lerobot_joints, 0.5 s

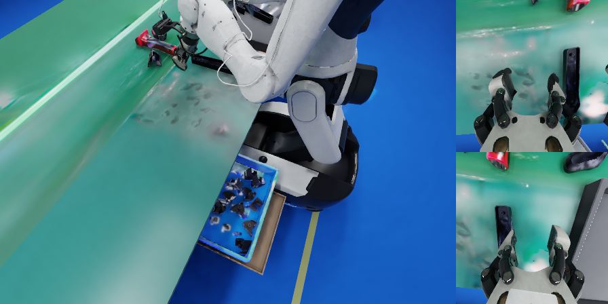R joints -67 -79 50 -97 -82 33 78, 421 -59 81, 43 6 -90, 14 -99 0, 67. L joints 72 -76 -63 -102 76 23 -83, 417 152 103, 36 -5 -93, -10 -100 2, 68. Camera -1 728 643, 15 -44 -88, -91 -40 4
{"right_j1.pos": -67.2, "right_j2.pos": -79.5, "right_j3.pos": 49.9, "right_j4.pos": -96.5, "right_j5.pos": -81.7, "right_j6.pos": 33.4, "right_j7.pos": 78.4, "right_grip.pos": 56, "left_j1.pos": 71.8, "left_j2.pos": -76.1, "left_j3.pos": -63.1, "left_j4.pos": -102.5, "left_j5.pos": 75.5, "left_j6.pos": 23.0, "left_j7.pos": -82.8, "left_grip.pos": 56}

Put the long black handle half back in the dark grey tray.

{"right_j1.pos": -64.1, "right_j2.pos": -87.8, "right_j3.pos": 46.4, "right_j4.pos": -86.9, "right_j5.pos": -84.8, "right_j6.pos": 37.8, "right_j7.pos": 77.0, "right_grip.pos": 57, "left_j1.pos": 76.3, "left_j2.pos": -65.5, "left_j3.pos": -67.6, "left_j4.pos": -109.1, "left_j5.pos": 66.3, "left_j6.pos": 18.3, "left_j7.pos": -78.3, "left_grip.pos": 57}
